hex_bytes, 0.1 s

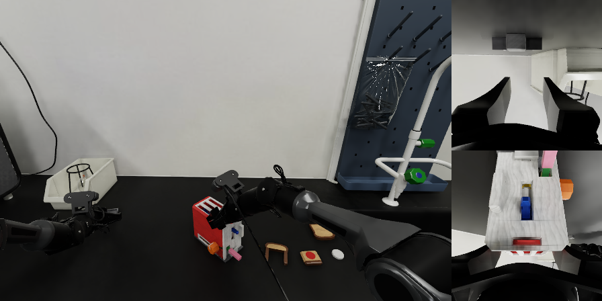R -12 410 503, -53 66 53, -70 1 -71, 74. L -423 471 576, -21 34 92, -97 0 -23, 36. Camera 531, 0 39 92, 100 0 0

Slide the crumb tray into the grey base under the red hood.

8008008008008008009F58007FD8047FB7F47F8915
